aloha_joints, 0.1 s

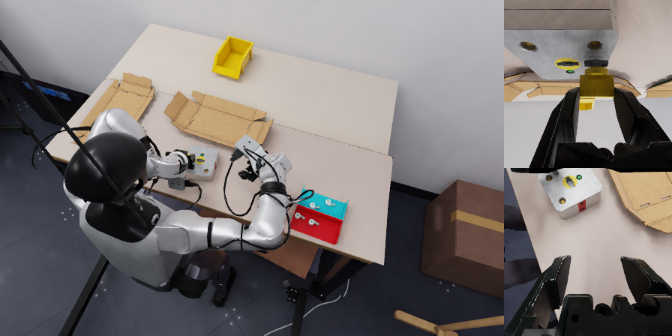R joints -63 -86 56 -2 53 26 57, 287 -167 124, 19 54 -82, 94 -34 -1, 56. L joints -104 31 -114 -35 48 50 -86, 278 39 83, 67 17 -73, -21 98 4, 34. Camera -145 -360 937, 46 19 -86, 38 -92 0
[-1.811, 0.534, -1.994, -0.613, 0.835, 0.865, -1.506, 0.41, -1.102, -1.507, 0.983, -0.038, 0.922, 0.448, 0.998, 0.68]

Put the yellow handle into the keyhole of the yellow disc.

[-1.832, 0.525, -1.986, -0.603, 0.847, 0.872, -1.512, 0.24, -1.102, -1.507, 0.983, -0.038, 0.922, 0.448, 0.998, 0.69]
